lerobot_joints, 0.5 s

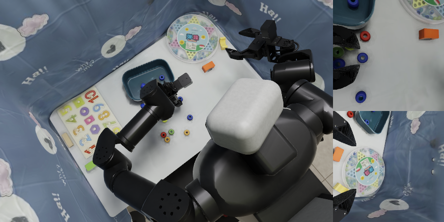R joints 19 -7 -29 -154 19 69 59, 378 -352 247, 80 17 -57, 24 -97 4, 92. L joints -55 25 -83 -105 16 61 -41, 352 -55 46, -5 -39 -92, -99 14 0, 35. Camera 117 188 1157, 19 -14 -97, -60 -80 0
{"right_j1.pos": 18.6, "right_j2.pos": -6.7, "right_j3.pos": -28.9, "right_j4.pos": -153.6, "right_j5.pos": 19.0, "right_j6.pos": 69.4, "right_j7.pos": 59.5, "right_grip.pos": 100, "left_j1.pos": -55.2, "left_j2.pos": 25.4, "left_j3.pos": -82.7, "left_j4.pos": -104.9, "left_j5.pos": 16.0, "left_j6.pos": 60.7, "left_j7.pos": -40.9, "left_grip.pos": 38}

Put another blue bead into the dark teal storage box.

{"right_j1.pos": 18.6, "right_j2.pos": -6.7, "right_j3.pos": -28.9, "right_j4.pos": -153.6, "right_j5.pos": 19.0, "right_j6.pos": 69.4, "right_j7.pos": 59.5, "right_grip.pos": 100, "left_j1.pos": -52.9, "left_j2.pos": 22.4, "left_j3.pos": -84.2, "left_j4.pos": -98.8, "left_j5.pos": 14.7, "left_j6.pos": 57.1, "left_j7.pos": -39.4, "left_grip.pos": 11}
